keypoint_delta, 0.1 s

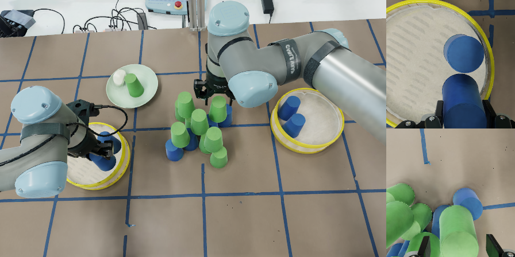R 45 650 373, 0 100 1, 100 0 -6, 67. L -311 692 222, 0 100 0, 100 0 3, 48. Camera 813, -4 91 40, 100 5 0

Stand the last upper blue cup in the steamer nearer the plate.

R501515499495500500504500500 L500527499461500499539500501
